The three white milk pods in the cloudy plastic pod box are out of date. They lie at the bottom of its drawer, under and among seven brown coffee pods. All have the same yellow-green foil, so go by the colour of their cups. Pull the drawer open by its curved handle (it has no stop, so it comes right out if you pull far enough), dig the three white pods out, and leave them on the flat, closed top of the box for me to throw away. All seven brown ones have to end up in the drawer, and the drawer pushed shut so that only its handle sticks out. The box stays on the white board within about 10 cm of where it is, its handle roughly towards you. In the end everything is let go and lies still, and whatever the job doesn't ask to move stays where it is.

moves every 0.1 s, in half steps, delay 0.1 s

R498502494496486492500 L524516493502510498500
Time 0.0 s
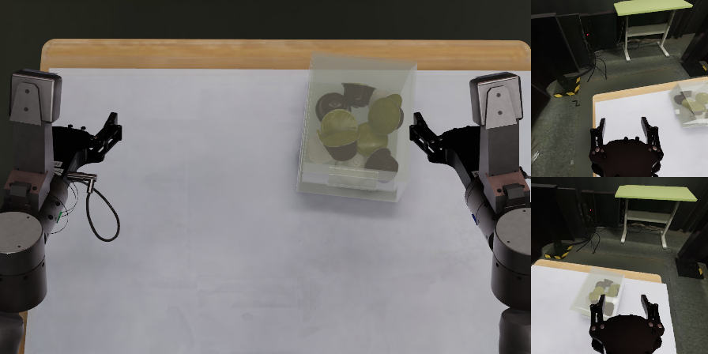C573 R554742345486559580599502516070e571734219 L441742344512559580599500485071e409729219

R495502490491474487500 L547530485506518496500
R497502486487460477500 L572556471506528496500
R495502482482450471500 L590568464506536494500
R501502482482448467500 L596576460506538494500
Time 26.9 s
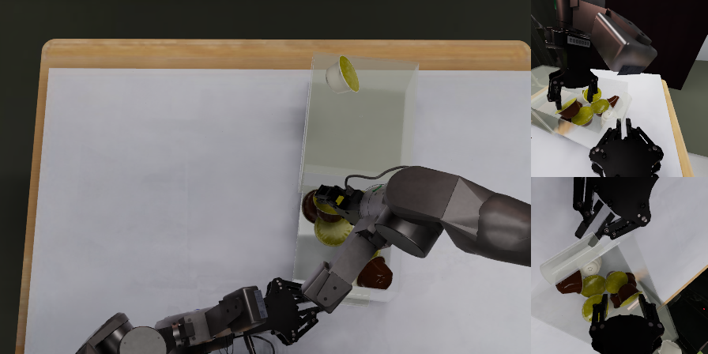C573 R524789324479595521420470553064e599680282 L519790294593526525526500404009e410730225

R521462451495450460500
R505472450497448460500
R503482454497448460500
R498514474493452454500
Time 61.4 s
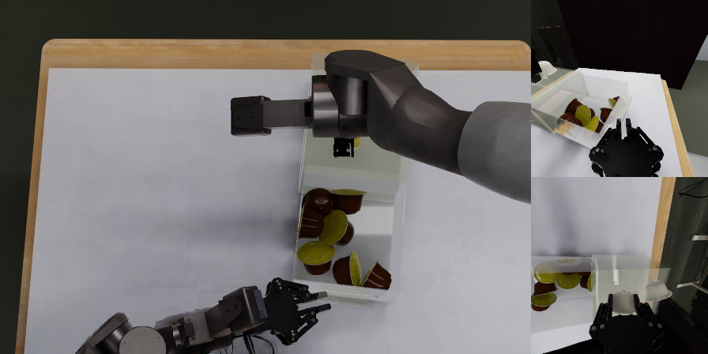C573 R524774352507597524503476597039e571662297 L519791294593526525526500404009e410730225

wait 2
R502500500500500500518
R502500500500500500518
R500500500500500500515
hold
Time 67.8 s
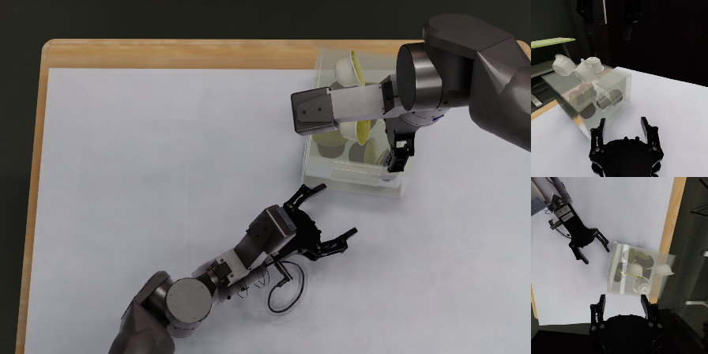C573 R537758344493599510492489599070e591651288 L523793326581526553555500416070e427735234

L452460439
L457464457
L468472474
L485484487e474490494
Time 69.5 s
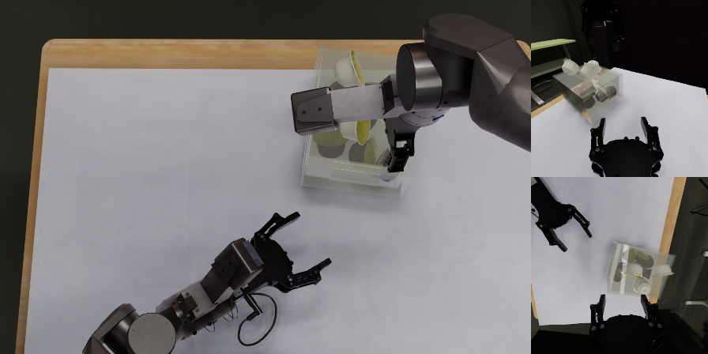C573 R537758344493599510492489599070e591651288 L514786315581526552554500416070e413731224

hold
hold
hold
hold
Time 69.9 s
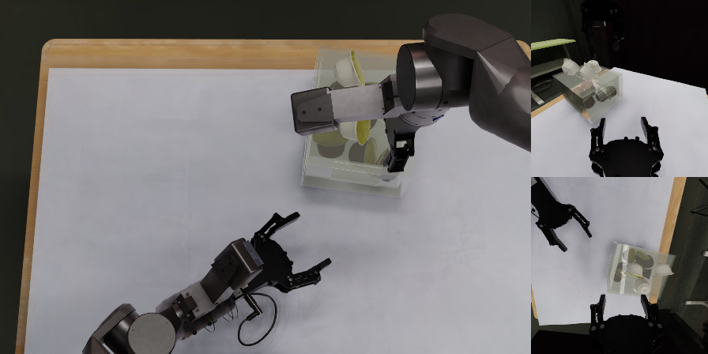C573 R537758344493599510492489599070e591651288 L514786315581526552554500416070e413731224

done
